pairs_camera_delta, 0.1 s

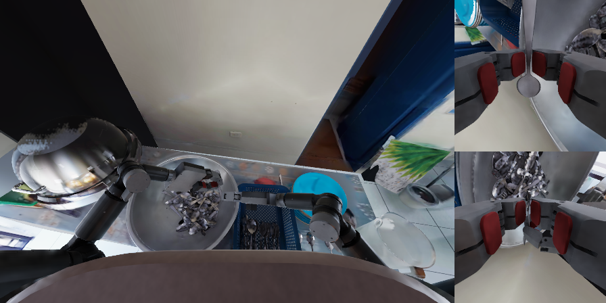R -10 210 718, -72 15 68, -69 -30 -66, 18. L -39 162 783, 65 25 71, -69 59 42, 12. Base. Head 0 50. Camera 892, 0 -63 -77

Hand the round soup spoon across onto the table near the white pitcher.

R: position x=-5 y=+1 z=+4 grip=+9 | L: position x=+0 y=+0 z=+0 rotation rx=+0.0 ry=+0.0 rz=+0.1 grip=-1 | base forward=+0 left=+0 turn_left=+0.0
